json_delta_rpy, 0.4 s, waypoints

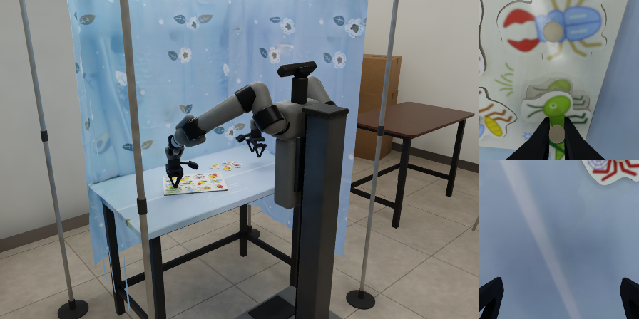R 514 -269 81, 0 0 -100, 94 -33 0, 88. L 509 240 36, 0 1 -100, -93 36 0, 11. Camera -1060 1173 820, 72 -61 -34, -65 -76 0

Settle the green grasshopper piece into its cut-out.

{"right": {"position": {"x": 0.0, "y": 0.1, "z": 0.0}, "grip": 1.00}, "left": {"position": {"x": -1.5, "y": -1.1, "z": -13.4}, "rotation": {"roll": -0.1, "pitch": 0.1, "yaw": -0.1}, "grip": 0.05}}
